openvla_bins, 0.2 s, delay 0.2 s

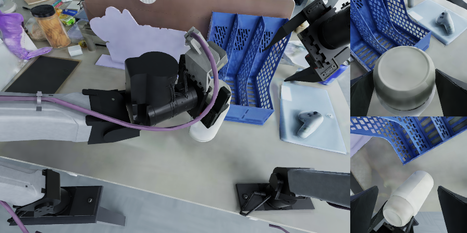R 250 -130 408, -14 2 99, 60 79 7, 87. L 93 -55 420, 81 -37 45, 56 70 -44, 82. Camera 555, 2 -56 -83

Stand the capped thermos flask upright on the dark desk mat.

128 128 128 128 128 128 255 129 129 128 128 128 128 119
